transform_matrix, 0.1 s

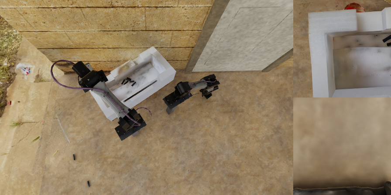R -61 -640 14, 1 -28 -96, -100 -6 0, 66. L 276 251 759, 47 -1 -88, -2 -100 1, 90. Camera -211 201 1585, 27 -17 -95, -54 -84 0
right matrix: 0.057 -0.998 0.013 -0.061 -0.959 -0.058 -0.277 -0.640 0.278 0.003 -0.961 0.014; gripper: 0.066
left matrix: 0.882 -0.018 0.472 0.276 -0.013 -1.000 -0.014 0.251 0.472 0.007 -0.882 0.759; gripper: 0.090

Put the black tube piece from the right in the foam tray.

right matrix: 0.064 -0.998 0.016 -0.061 -0.958 -0.065 -0.280 -0.649 0.280 0.003 -0.960 0.030; gripper: 0.061
left matrix: 0.881 -0.018 0.472 0.276 -0.012 -1.000 -0.015 0.251 0.472 0.007 -0.881 0.759
